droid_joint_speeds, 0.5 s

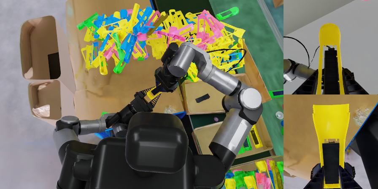R joints -91 -53 57 -96 -100 90 24, 370 -60 291, 1 17 -98, -74 -67 -12, 26. L joints -37 36 -80 -88 59 -61 -60, 362 -49 267, 57 -70 42, 73 67 12, 41. Camera 12 13 1231, 32 1 -95, 6 -100 1

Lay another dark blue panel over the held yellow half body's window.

[0.00, 0.00, 0.01, 0.01, -0.01, 0.00, 0.00, 0.62, 0.00, 0.00, 0.00, 0.00, 0.00, 0.00, 0.00, 0.70]
